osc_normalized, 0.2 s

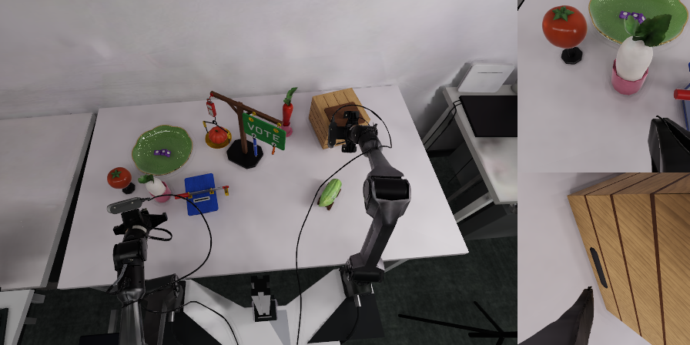R 516 -363 117, 64 -7 -77, 76 -9 64, 99. L 208 343 204, 73 18 -66, 22 -98 -2, 0. Camera -148 1 1034, 49 -1 -87, -7 -100 -3

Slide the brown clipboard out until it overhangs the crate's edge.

[-0.005, -0.007, 0.020, 0.000, 0.000, 0.000, -1.00, 0.000, 0.000, 0.000, 0.000, 0.000, 0.000, 1.00]
